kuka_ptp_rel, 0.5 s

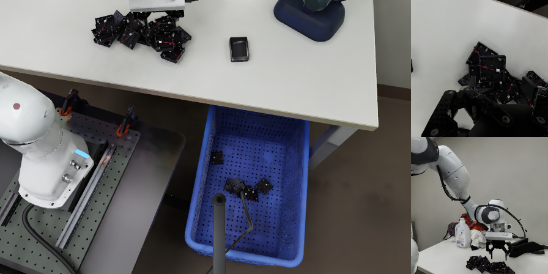R joints -8 -1 -12 -143 -1 140 -42, 433 -156 127, -3 0 -100, -38 92 1, 79. Camera -152 -481 831, 37 12 -92, 30 -95 0

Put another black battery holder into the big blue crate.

PTP_REL {A1 -0.83, A2 0.05, A3 0.63, A4 0.06, A5 -0.41, A6 -0.05, A7 0.77}
GRIP(78.3)
